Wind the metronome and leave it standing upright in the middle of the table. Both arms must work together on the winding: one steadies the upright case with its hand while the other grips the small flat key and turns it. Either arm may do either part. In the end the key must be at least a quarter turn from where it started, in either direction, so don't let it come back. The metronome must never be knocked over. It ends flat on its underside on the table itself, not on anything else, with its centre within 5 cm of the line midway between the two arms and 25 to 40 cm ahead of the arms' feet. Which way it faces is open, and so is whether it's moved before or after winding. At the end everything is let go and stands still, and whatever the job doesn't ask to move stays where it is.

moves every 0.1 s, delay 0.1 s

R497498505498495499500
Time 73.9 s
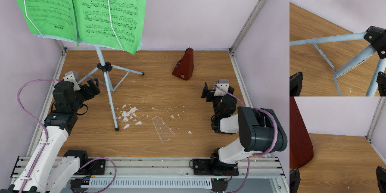C561 R590681374510512599599488491089 L436660360513541590589455508090

R494496511495490499500
R490492518492484498500
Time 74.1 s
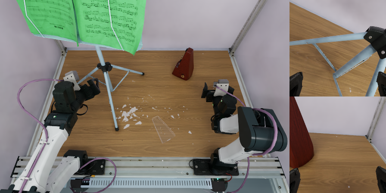C561 R589682374508514599599488493089 L436660360513541590589455508090

R489482526492479497500
R486477528492476497500
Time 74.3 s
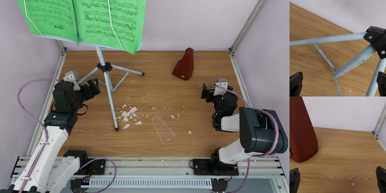C561 R588683376502519598599488500089 L436660360513541590589455508090

R483483526490474497500
R480490523487473497500
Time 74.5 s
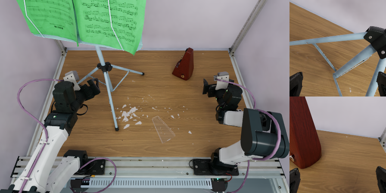C561 R588678381493521597599487510089 L436660360513541590589455508090

R479492521486472497500
R480493521486472497500
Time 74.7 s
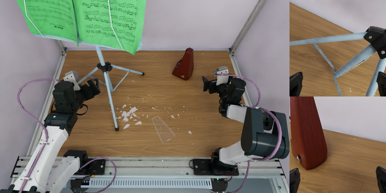C561 R585676385481526595596486523089 L436660360513541590589455508090

R481497520485472497500
R481501517484472498500
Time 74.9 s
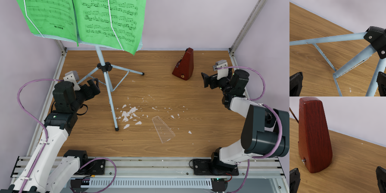C561 R583673390471531590593486535089 L436660360513541590589455508090

R481500516484472498500
R482498514484472498500
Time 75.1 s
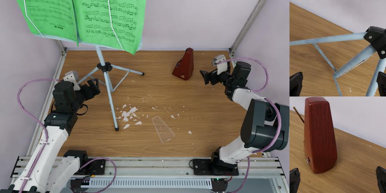C561 R581673394461537584587487547089 L436660360513541590589455508090

R482497513484473498500
R486499504487479499500
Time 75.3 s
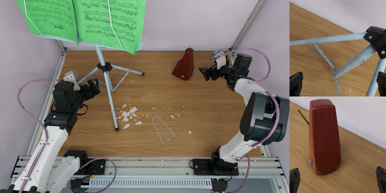C561 R579671399452543576581489558089 L436660360513541590589455508090

R487501500488481500500
R486502496489482501500
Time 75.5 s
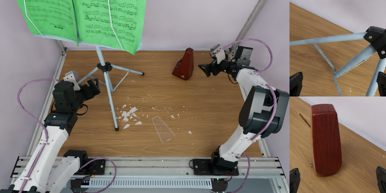C561 R578671401446548569575490566089 L436660360513541590589455508090

R487497501490483501500
R489495501492485501500
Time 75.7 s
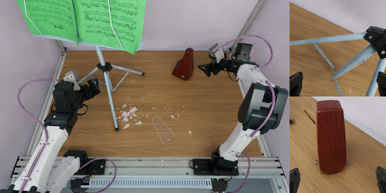C561 R577671402441551563570493571089 L436660360513541590589455508090

R489495498493487501500
R489495496493488502500
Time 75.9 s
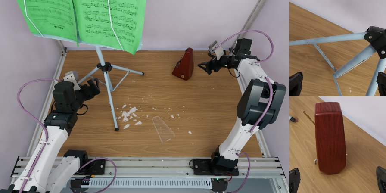C561 R577671404438554557565495576089 L436660360513541590589455508090

R489494498494488502500
R489494499494488502500
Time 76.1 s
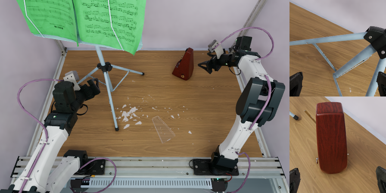C561 R577671405437556554563496578089 L436660360513541590589455508090

R488494499494489503500
R488495495495491503500
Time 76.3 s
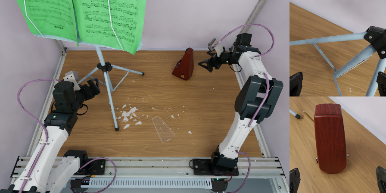C561 R577670406435557550560497580089 L436660360513541590589455508090

R488495492496493504500
R490495491498495504500
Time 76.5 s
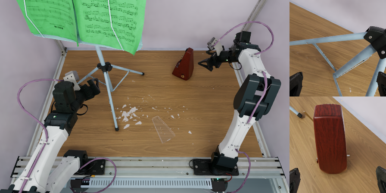C561 R576671407434558547558499582089 L436660360513541590589455508090

R491493494499496504500
R492492497500496504500
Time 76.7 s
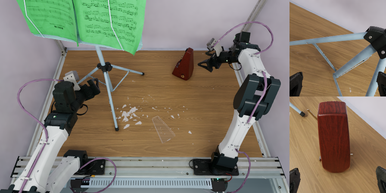C561 R576671406434559546557500582089 L436660360513541590589455508090

R492492497500497504500
R493492498500497503500
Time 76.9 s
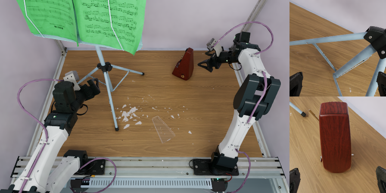C561 R575671405433559545556501583089 L436660360513541590589455508090

R495495499
R497497499
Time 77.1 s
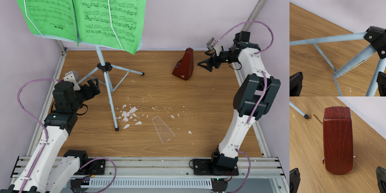C561 R574670405431557544555502584089 L436660360513541590589455508090

hold
R501502500
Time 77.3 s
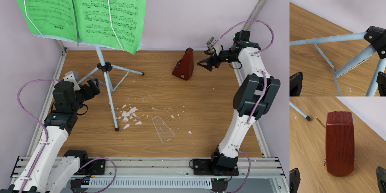C561 R573669405430557544554502584089 L436660360513541590589455508090

R501502501
R501502501
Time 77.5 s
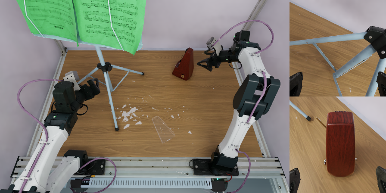C561 R573669405430557543554502584089 L436660360513541590589455508090

hold
hold
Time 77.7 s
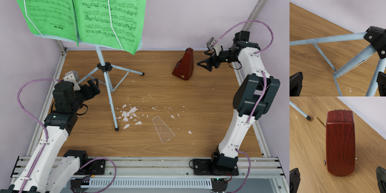C561 R573669405430557543554503584089 L436660360513541590589455508090

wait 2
R491506509
R480513517
R476516520
